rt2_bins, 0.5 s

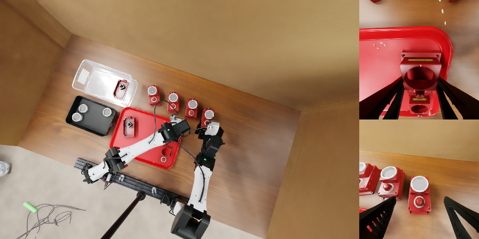R 480 -261 114, 81 12 -57, 15 -99 0, 92. L 360 -82 44, 1 0 -100, 2 -100 0, 56. Camera 365 -132 944, 10 4 -99, 34 -94 0

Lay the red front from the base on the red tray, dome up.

0 127 128 125 128 128 128 0 128 128 128 128 128 128 131
